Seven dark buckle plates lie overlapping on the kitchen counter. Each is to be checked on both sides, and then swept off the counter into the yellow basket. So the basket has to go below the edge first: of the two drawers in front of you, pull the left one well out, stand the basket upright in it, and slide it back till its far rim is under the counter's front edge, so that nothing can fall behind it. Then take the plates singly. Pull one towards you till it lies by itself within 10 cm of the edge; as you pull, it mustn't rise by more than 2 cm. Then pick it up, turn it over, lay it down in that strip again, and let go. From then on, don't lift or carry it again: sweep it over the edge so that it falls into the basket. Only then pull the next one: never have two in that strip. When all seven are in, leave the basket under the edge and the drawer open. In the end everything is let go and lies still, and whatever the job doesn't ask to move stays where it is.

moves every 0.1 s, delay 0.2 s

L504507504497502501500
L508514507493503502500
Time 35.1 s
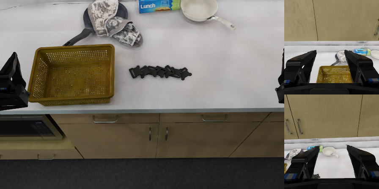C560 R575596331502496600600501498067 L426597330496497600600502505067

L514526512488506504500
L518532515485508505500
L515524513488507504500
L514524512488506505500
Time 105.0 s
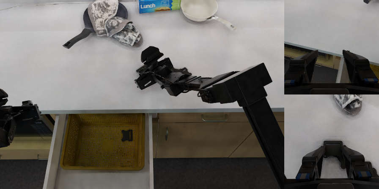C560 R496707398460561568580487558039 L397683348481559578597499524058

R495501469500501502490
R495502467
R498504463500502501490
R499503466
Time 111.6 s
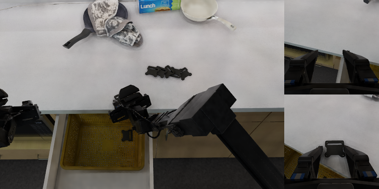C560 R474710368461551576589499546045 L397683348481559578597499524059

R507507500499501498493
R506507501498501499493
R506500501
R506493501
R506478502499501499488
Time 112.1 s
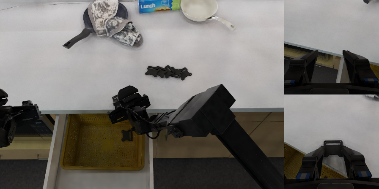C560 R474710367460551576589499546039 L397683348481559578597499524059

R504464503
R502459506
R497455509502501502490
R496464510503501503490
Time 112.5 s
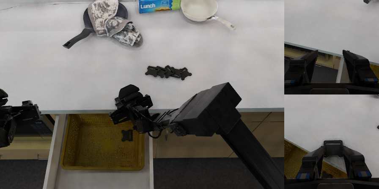C560 R476707365462556574589498547039 L397683348481559578597499524059

R497473509503501503490
R497480508503501503490
R497480509503501503490
R496480509503501503490
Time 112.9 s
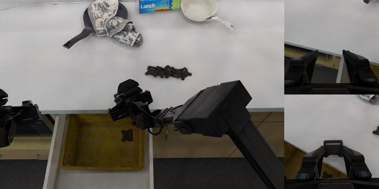C560 R476702366463556574589498546039 L397683348481559578597499524059

R496480509503501503490
R498484508502501502490
R499490505
R498494503
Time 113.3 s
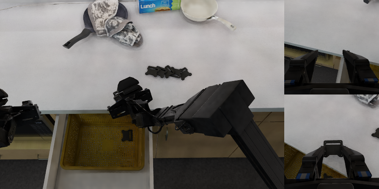C560 R476699367462554575589499546039 L397683348481559578597499524059

R498498501
hold
hold
R499499500492512518490
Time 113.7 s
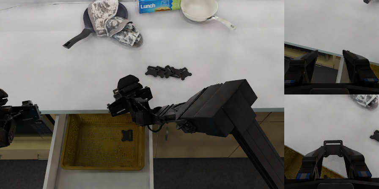C560 R476698368462554575589499545039 L397683348481559578597499524059

R499499500482525536490
R499499501477532546490
R501500501476533548490
R502500501476533548490
R502502499476533547490
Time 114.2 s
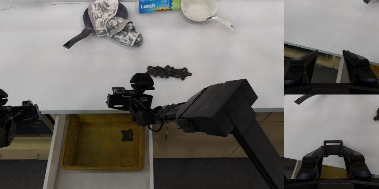C560 R475697368462554575588546512039 L397683348481559578597499524059

R503504498475533546490
R503505497475533546490
R503506497475533546490
R503507496475533546490
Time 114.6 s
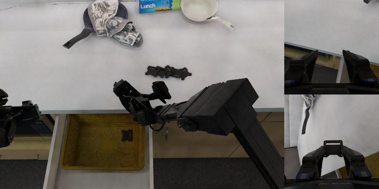C560 R475695369461553575537584460039 L397683348481559578597499524059

R503509495475532546490
R504511494475532546490
R503511494475532546490
R502513493474532546490
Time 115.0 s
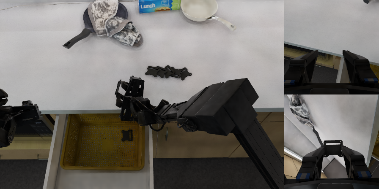C560 R475694370461552575462566435039 L397683348481559578597499524059

R501521491483521533490
R500529490493511520490
R501534491500506514490
R500535492502505514490
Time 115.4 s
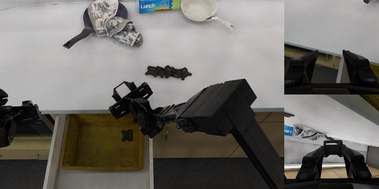C560 R476695370460550576418517446039 L397683348481559578597499524059

R499534491502504512490
R499532491501503509490
R499528491500501504490
R500525492
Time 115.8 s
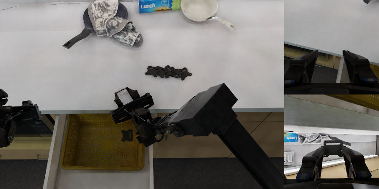C560 R476703370458541581412502453039 L397683348481559578597499524059

R500520493499499499522
R500517493499499499522
R500514493499499499516
R501514492
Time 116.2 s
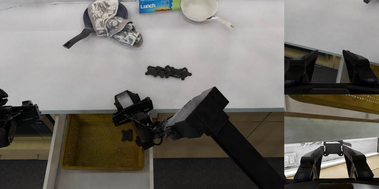C560 R476706370457538582411500454050 L397683348481559578597499524059

R502513493
R501513492
R501510494
R503500490
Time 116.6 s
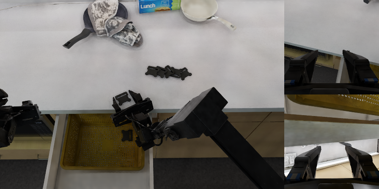C560 R476708369457538582411500453059 L397683348481559578597499524059

R506490487499499499500
R506483489499497494500
R502473495499496490500
R501473497498494487500
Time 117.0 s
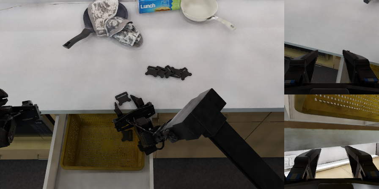C560 R478709365457541580412501452059 L397683348481559578597499524059

R501475498498494486500
R502479499498495487500
R503481500498496488500
R503486500508485475500
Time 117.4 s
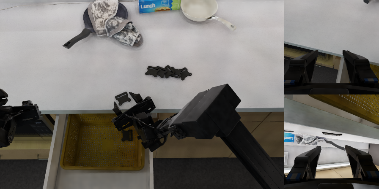C560 R478703364458549576417514446059 L397683348481559578597499524059

R502490501517474461500
R502493502523468453500
R503494503525467452500
R504492505525467453500
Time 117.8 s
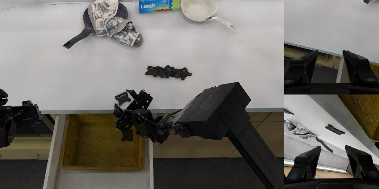C560 R477700362460554574443549433059 L397683348481559578597499524059

R504492504525467453500
R504492505525467452500
R504492504526467452500
R502492504526466452500
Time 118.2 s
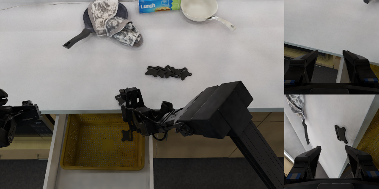C560 R477700362461555574514583446059 L397683348481559578597499524059

R503491505526467452500
R502491505525467452500
R501490505525467453500
R499488506525466454500
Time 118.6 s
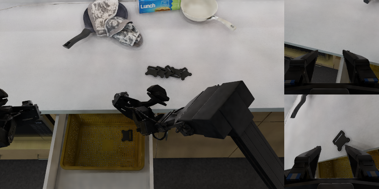C560 R478701362462555574578562493059 L397683348481559578597499524059

R498487506526466454500
R497487506517479472500
R497488506508492490500
R495487505503499500500
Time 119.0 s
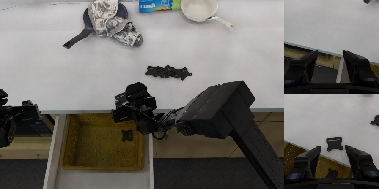C560 R479702362463555575591505542059 L397683348481559578597499524059

R496488505
R496488505
R495488505
R497489504
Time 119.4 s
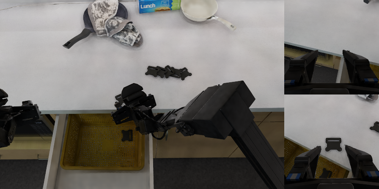C560 R479701362463555575589498545059 L397683348481559578597499524059

R498493502
R499496501
hold
hold
